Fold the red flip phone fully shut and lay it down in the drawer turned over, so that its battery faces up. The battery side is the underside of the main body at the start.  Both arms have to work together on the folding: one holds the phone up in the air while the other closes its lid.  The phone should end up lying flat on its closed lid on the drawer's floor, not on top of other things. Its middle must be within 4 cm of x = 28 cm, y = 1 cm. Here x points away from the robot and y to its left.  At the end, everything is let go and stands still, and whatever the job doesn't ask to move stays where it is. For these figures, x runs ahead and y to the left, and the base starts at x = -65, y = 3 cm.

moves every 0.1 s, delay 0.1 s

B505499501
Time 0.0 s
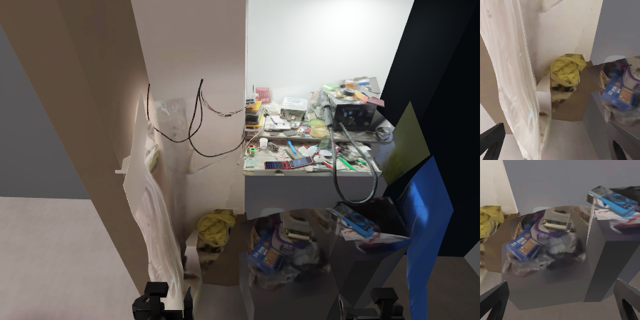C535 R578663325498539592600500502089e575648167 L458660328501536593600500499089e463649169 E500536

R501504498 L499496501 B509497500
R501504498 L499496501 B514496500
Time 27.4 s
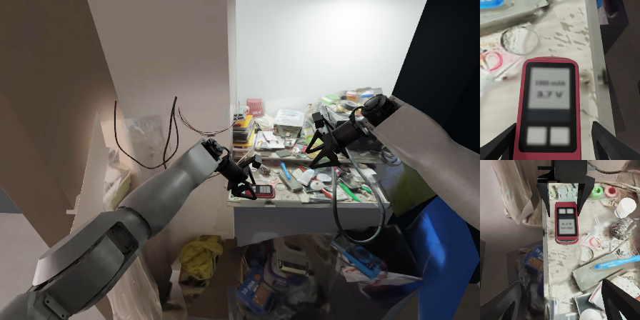C535 R550602395431572507507497600068e625589294 L512640401566574494495497400064e435598303 E500536

L490434507502500497500
L494453505502500497500
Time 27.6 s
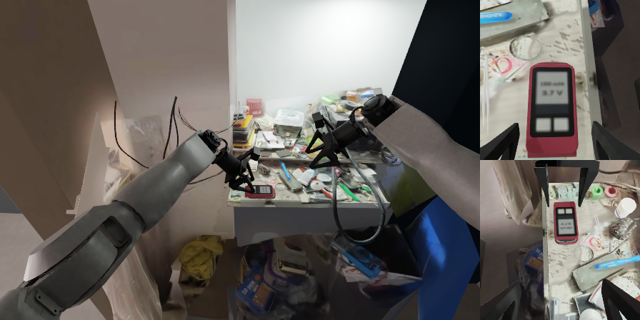C535 R550602395431572507507497600068e625589294 L510631401566575494495497400064e433595304 E500536

L498475503
L502489500
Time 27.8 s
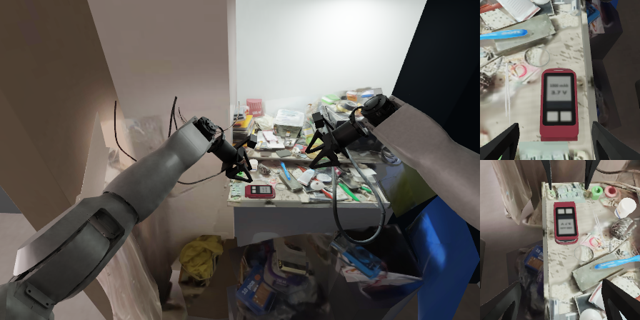C535 R550602395431572507507497600068e625589294 L508623403567574496496499400064e431592305 E500536

L503494499
L503492500
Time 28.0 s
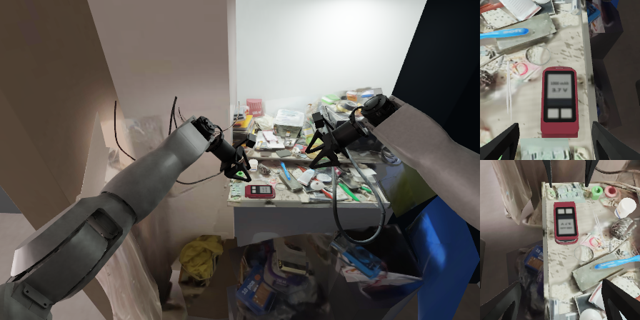C535 R550602395431572507507497600068e625589294 L507623403567574496496499400064e430592305 E500536

L502491501
L501493500
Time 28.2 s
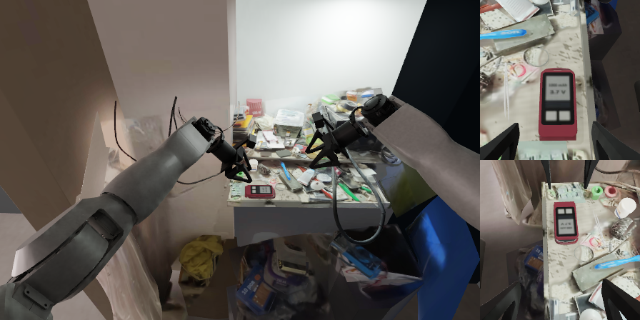C535 R550602395431572507507497600068e625589294 L508623402567574496495498400064e430593305 E500536

L501495501
L500496501
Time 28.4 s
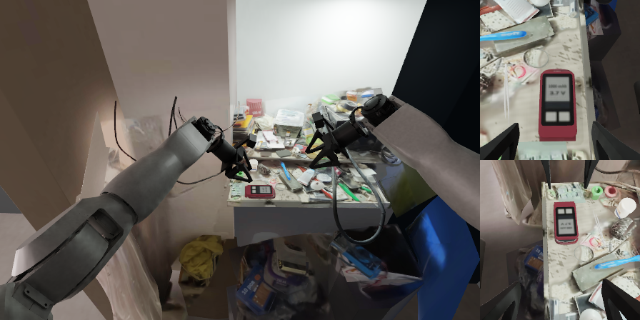C535 R550602395431572507507497600068e625589294 L508623402568574495495498400064e430592305 E500536

L500498500
hold
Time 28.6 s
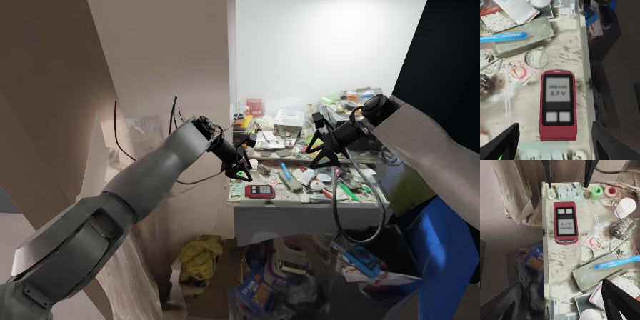C535 R550602395431572507507497600068e625589294 L508622402568573496495498400064e430592305 E500536

hold
hold
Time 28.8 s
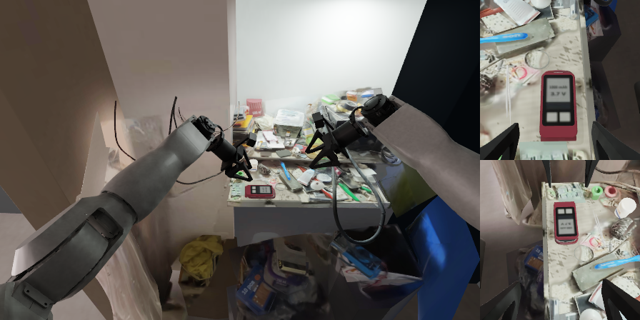C535 R550602395431572507507497600068e625589294 L508622402568573496495498400064e430592305 E500536

hold
hold
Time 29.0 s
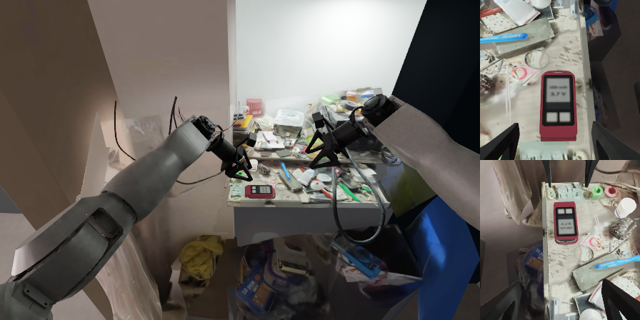C535 R550602395431572507507497600068e625589294 L508622402568573496495499400064e430592305 E500536

hold
hold
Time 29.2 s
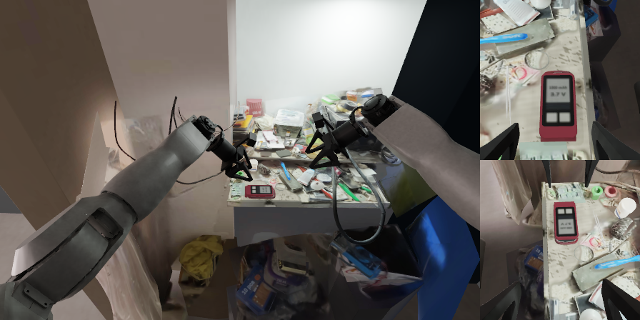C535 R550602395431572507507497600068e625589294 L508622402568573496495499400064e430592305 E500536

hold
hold
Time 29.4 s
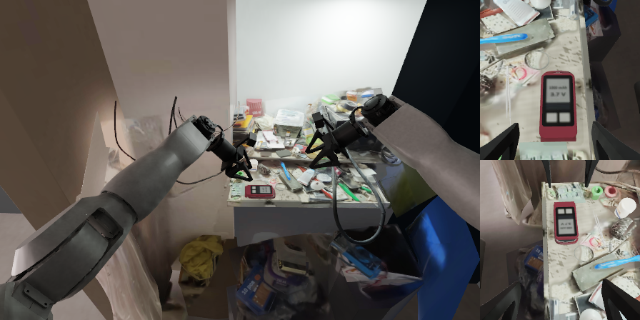C535 R550602395431572507507497600068e625589294 L508622402568573496495499400064e430592305 E500536

hold
hold
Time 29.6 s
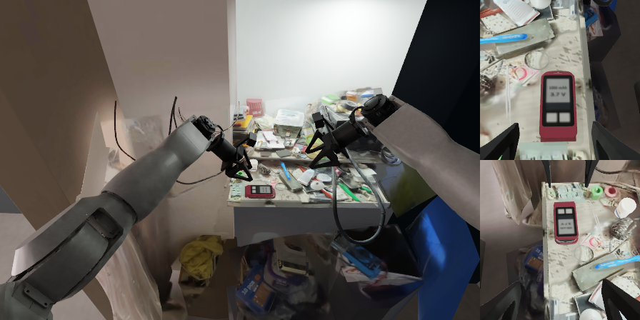C535 R550602395431572507507497600068e625589294 L508622402568573496495499400064e430592305 E500536

hold
hold
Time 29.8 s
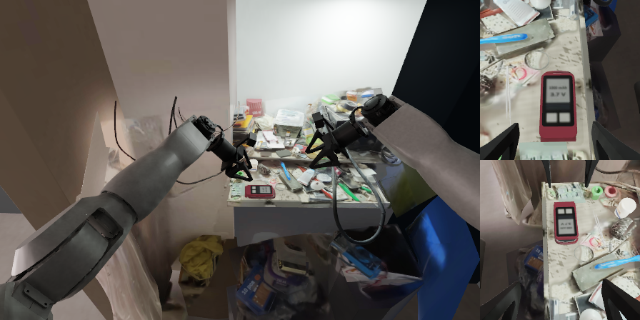C535 R550602395431572507507497600068e625589294 L508622402568573496495499400064e430592305 E500536

done
